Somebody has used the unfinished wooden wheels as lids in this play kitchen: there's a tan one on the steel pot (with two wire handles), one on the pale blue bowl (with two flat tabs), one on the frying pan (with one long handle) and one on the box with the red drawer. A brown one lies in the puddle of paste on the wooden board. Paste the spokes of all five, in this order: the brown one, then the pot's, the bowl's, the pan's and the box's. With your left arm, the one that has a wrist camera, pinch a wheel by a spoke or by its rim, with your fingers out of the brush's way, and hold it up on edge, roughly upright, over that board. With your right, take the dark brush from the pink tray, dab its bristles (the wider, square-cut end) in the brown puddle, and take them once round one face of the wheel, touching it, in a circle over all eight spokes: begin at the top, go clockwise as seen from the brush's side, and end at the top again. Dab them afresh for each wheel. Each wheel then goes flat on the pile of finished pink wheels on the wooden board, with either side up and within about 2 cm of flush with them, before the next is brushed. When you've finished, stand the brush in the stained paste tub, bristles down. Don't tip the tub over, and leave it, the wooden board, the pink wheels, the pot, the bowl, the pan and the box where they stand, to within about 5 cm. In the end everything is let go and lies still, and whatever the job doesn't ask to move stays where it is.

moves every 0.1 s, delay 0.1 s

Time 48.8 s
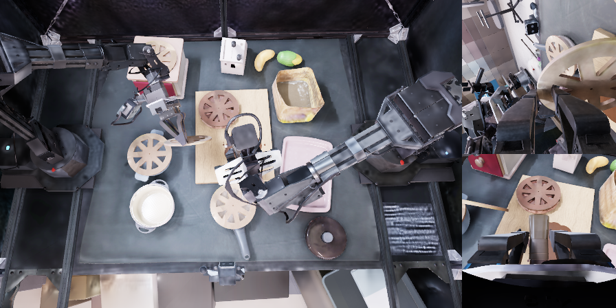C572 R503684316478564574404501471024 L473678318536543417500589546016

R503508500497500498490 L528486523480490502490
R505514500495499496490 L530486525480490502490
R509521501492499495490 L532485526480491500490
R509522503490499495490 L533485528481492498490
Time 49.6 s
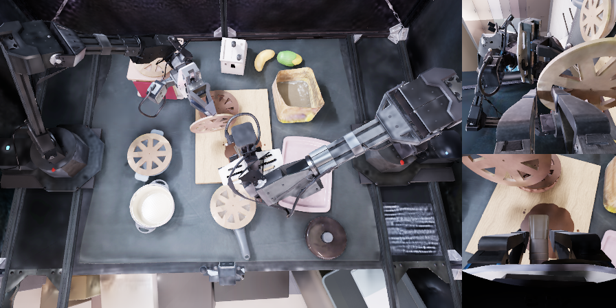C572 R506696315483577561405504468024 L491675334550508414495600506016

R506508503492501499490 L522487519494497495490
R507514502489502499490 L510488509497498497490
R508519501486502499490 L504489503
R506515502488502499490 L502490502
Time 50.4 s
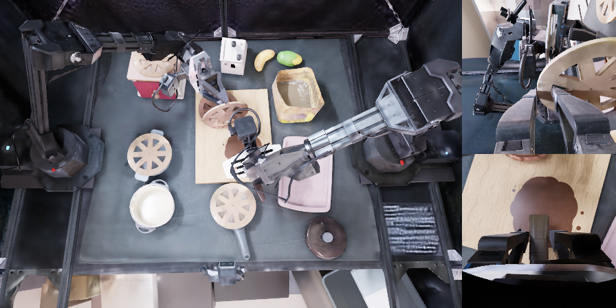C572 R509707315487589544405501470024 L496673339552501415498600500016

R503511503 L500494500
R504512503498501498490 L499495500
R504512502 L500497500
R504512503498501498490 L500498500
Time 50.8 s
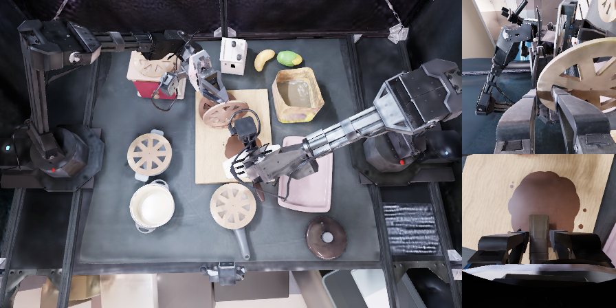C572 R510710315487590542404500470024 L496672339552501415499600500016

R504511503
R503508502
R503505502
R503503502
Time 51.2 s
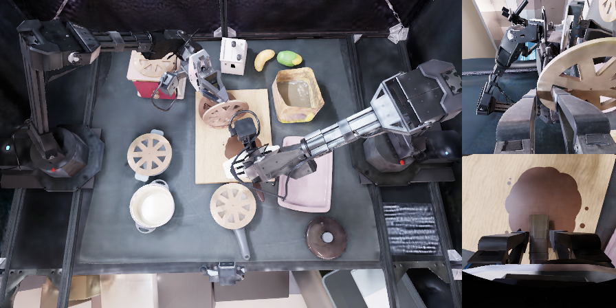C572 R510712315488590541404501470024 L496672339552501415499600500016

R503503502
R503503502
R503503502
R503503502
R501501502
hold
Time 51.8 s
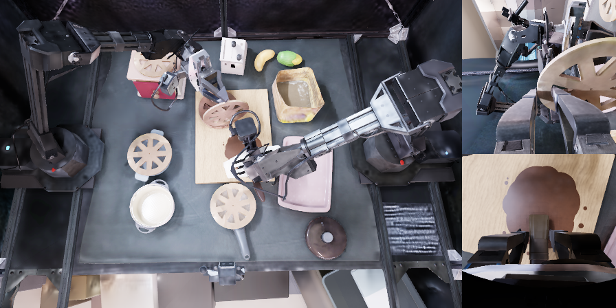C572 R511712316489591541404501471024 L496672339552501415499600500016

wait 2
R500503500
R500504500
R500505499
R500504500
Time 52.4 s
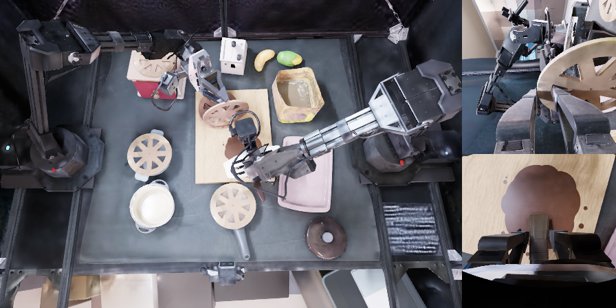C572 R511713315489591541404502471024 L496672339552501415499600500016

R500503500
R500504500
R499504500
R499503500
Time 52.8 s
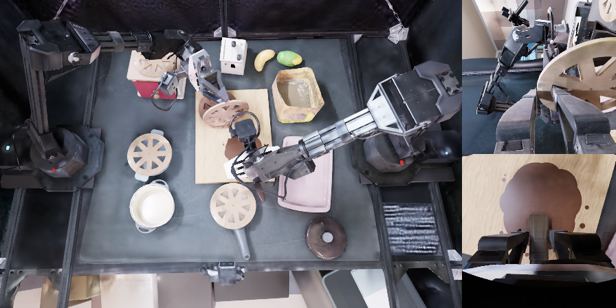C572 R511715315489591541405502470024 L496672339552501415499600500016

R499503500
R499503500
R500500500
hold
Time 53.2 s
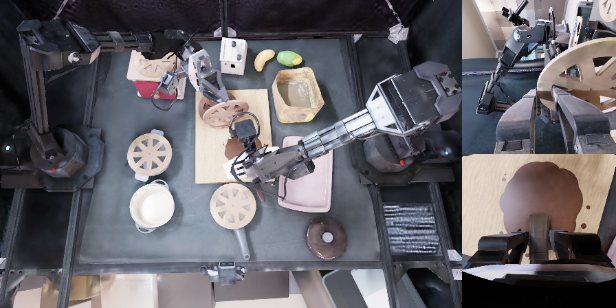C572 R511715316489591541404502470024 L496672339552501415499600500016

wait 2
R497479501505497502490
R494457503509494505490
R488442503515492507490
R482436501518491508490
R480437503520492508490
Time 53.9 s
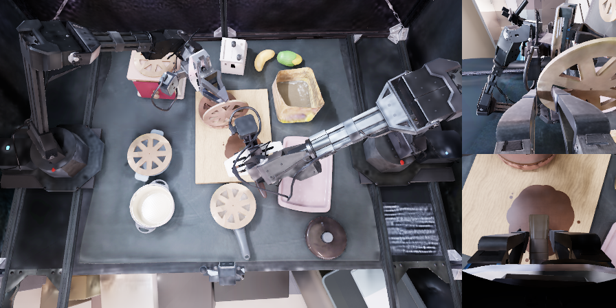C572 R509702318483582554407504465024 L496672339552501415499600500016

R478435506520494508490
R478437515517498508490
R479439524513501509490
R486458518507502507490
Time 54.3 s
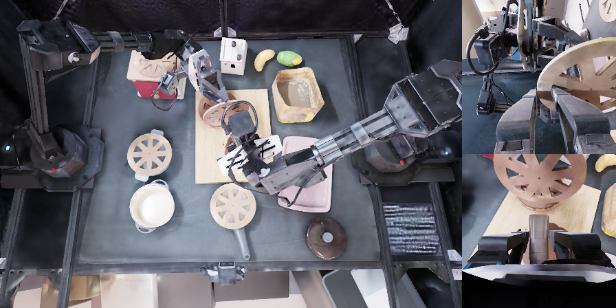C572 R502684323475568569408505461024 L496672339552501415499600500016

R492474510503501505490
R496485502501500504490
R496487499500499503490
R497488499499500503490
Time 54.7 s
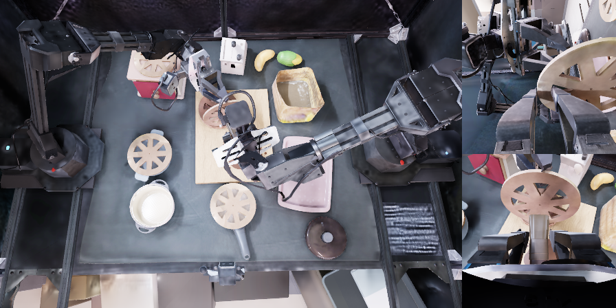C572 R501680326475565571407505463024 L496672339552501415499600500016

R497488499499500503490
R497491499
R498495499
R499498500
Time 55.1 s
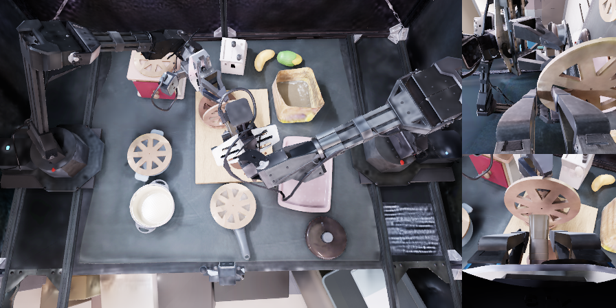C572 R500678325473565571407502463024 L496672339552501415499600500016

hold
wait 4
R500500503
R498499506500501501490
R498500506
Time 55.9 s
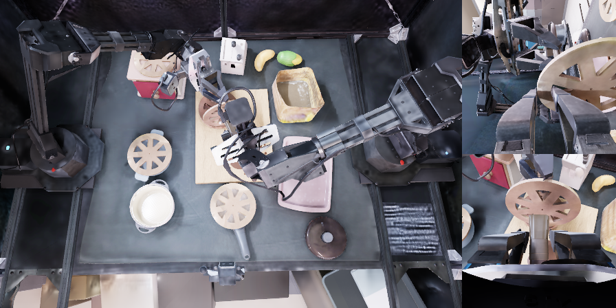C572 R500677326473565571407502463024 L496672339552501415499600500016

R497500506500502501490
R497500507
R498501505
R497502506500502500490
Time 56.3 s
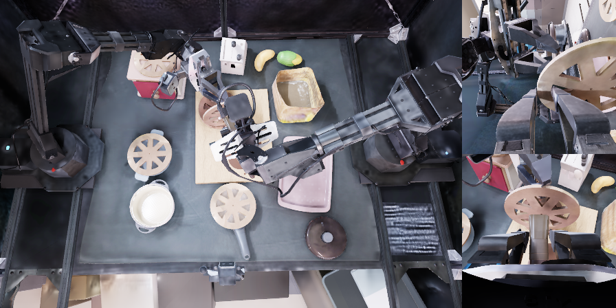C572 R499677328474565571406501465024 L496672339552501415499600500016

R497502507
R497503507
R497505507501502499490
R497505507501503500490
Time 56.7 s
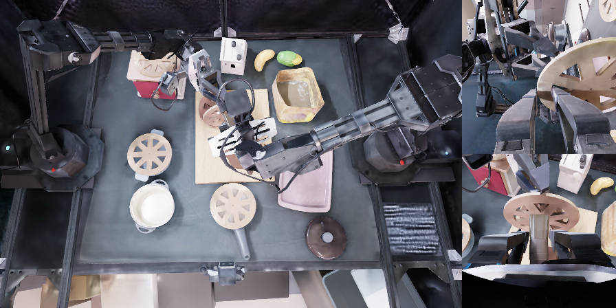C572 R498675330474565571406499466024 L496672339552501415499600500016

R497506505
R498506507
R497506507500502499490
R497506506
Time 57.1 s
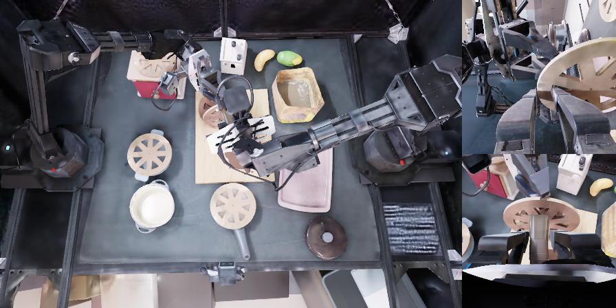C572 R498675332475565572405499468024 L496672339552501415499600500016

R498506504
R499507502
R499507500
R499507500
R499507500
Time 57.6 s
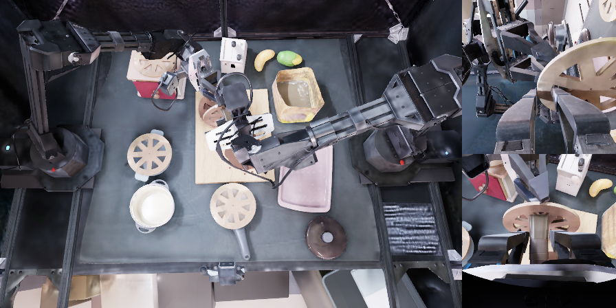C572 R497676332476565572405499469024 L496672339552501415499600500016

R499505500
R500504500
hold
hold
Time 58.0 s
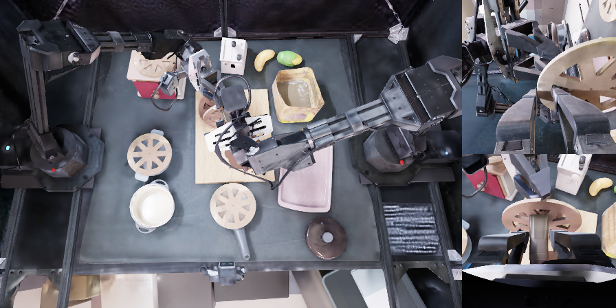C572 R497677333477565572405500469024 L496672340553501415499600500016

hold
R500500502
R500500502
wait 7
R503500501
R506500502
R510501503501501498490
R514500505
R516501505501501498490
R517503505501500497490
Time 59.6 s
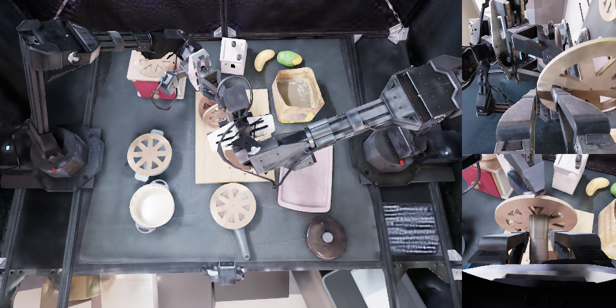C572 R500679334479565573405503469024 L496672340553501415499600500016

R515505505501500497490
R514507504501500496490
R511509504501501496490
R509511504501501496490
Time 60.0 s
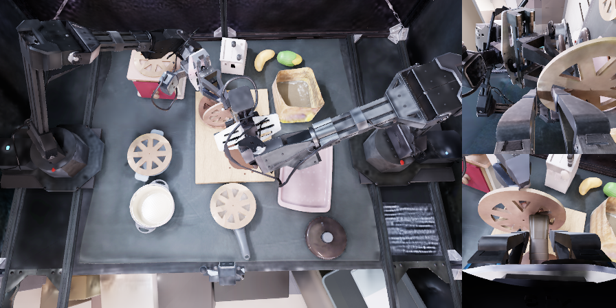C572 R504681335481565574405507469024 L496672340553501415499600500016

R506514502501501495490
R504518502502501494490
R501518501502500495490
R498517500501500496490
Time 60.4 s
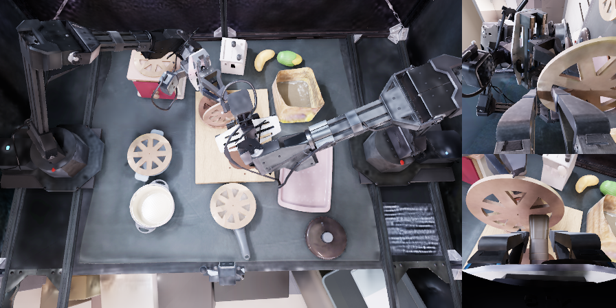C572 R505686336485565575405513470024 L496672340553501415499600500016

R494515499501500497490
R491513498
R488509497
R486508497
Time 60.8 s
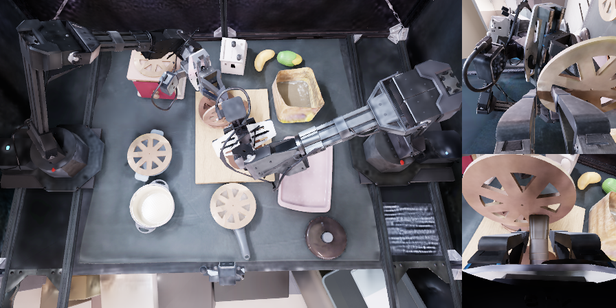C572 R503691335487564576406516470024 L496672340553501415499600500016

R484505496
R483503496499501502490
R483499496499501503490
R483497496499501504490
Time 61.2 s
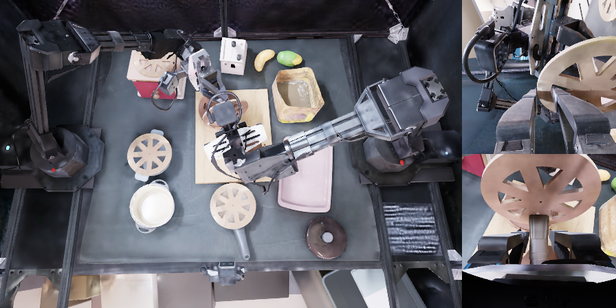C572 R497693334486565575406514470024 L496672340553501415499600500016

R485494496499500504490
R485491496499500505490
R486489497499500505490
R488487497499500505490
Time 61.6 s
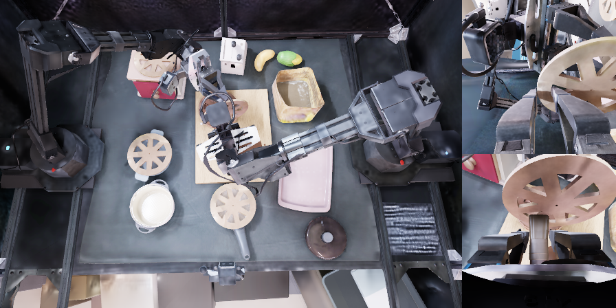C572 R492691332483565574405509470024 L496672340553501415499600500016

R490485498499500505490
R492483498499500505490
R495481499499500505490
R498479500499500506490
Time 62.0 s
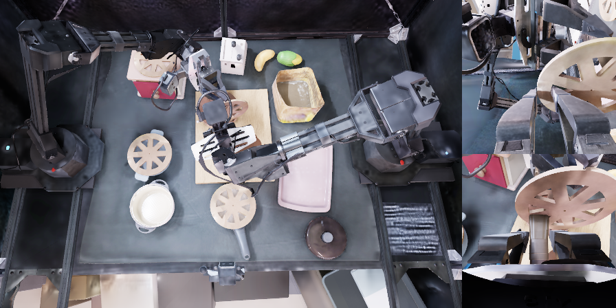C572 R490688331481565573405505470024 L496672340553501415499600500016

R501475501499500506490
R503474502499500506490
R508477502500500504490
R511479504500500503490
